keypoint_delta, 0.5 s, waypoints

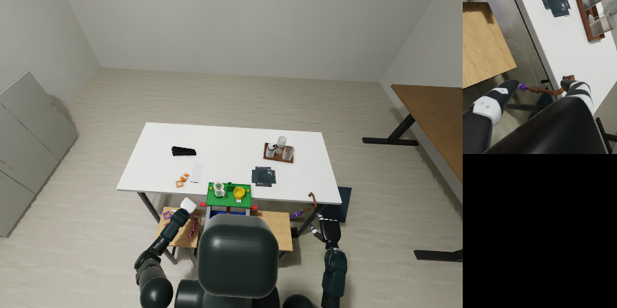R 431 995 390, -22 64 74, 43 -61 66, 48, tips 10 64 189, 26 128 188, 7 87 132, -14 98 127, -34 112 121. L -217 1233 517, 0 100 5, 25 -5 97, 43, tips 9 94 187, 0 142 196, 15 94 146, 37 102 140, 57 114 132. Camera 1134, 2 78 62, 100 -2 0

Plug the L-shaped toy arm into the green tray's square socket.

R502499499498504497503496504t500501500i500499500 L498539502499501496502501504t500500500
